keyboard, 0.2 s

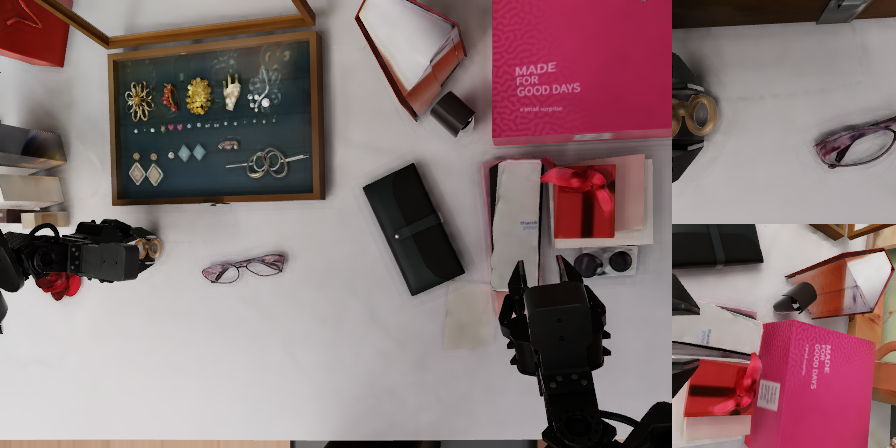R 40 701 -65, -11 76 64, 99 0 16, 33. L -565 860 -57, 21 98 -2, -8 0 -100, 35. Camera 876, -27 96 -2, 96 27 0

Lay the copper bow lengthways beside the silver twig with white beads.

R> x1 L> d1 r1 x8
